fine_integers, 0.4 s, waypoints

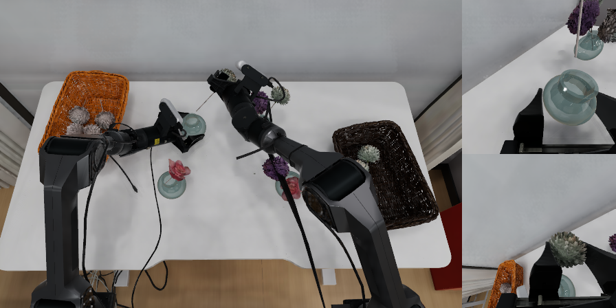R 564 23 183, 87 26 -42, -9 -76 -65, 52. L 506 121 33, 51 -72 -46, -82 -58 0, 79. Camera 3 5 907, 43 0 -90, 2 -100 1
56426,2286,18332,-21922,5644,-12375,5181,50567,12058,3297,20803,-10797,12626,7948

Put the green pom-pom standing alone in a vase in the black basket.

56809,-5311,21242,-22577,5184,-12170,2795,50523,12216,3453,20803,-10797,12626,9966
